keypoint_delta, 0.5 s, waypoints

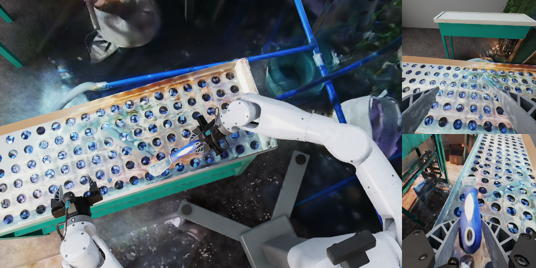R -28 1345 252, -66 69 -30, -48 -9 87, 30. L -370 1200 114, -31 57 76, 92 0 38, 83. Camera 1465, 0 98 21, 100 0 0

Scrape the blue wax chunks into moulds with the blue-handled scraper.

R484515473472478516509495467 L500500500500500500500500500
